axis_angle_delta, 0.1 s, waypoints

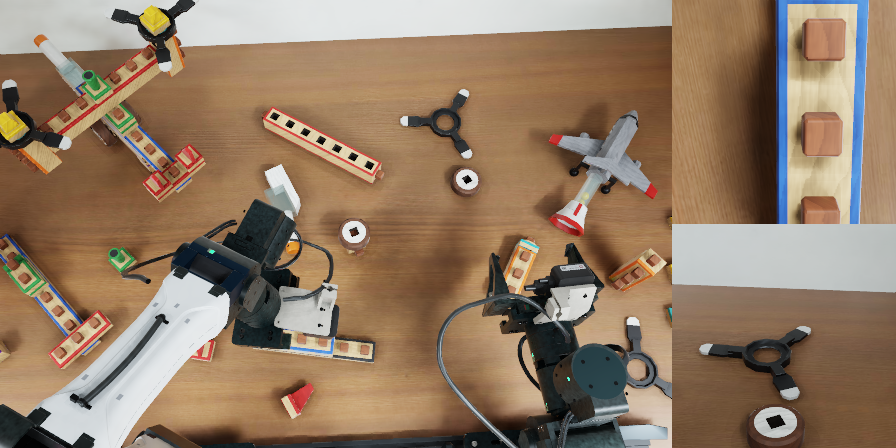R 243 -236 187, 99 6 -10, 6 -100 0, 96. L 188 100 109, -4 -23 -97, -99 15 0, 54. Camera 30 27 893, 36 -1 -93, -5 -100 -1

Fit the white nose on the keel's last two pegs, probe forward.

right position: 0.0 0.0 0.0
left position: 4.5 -1.1 2.4; rotation: 0.15 0.17 0.97 14.9; gripper: 5.5
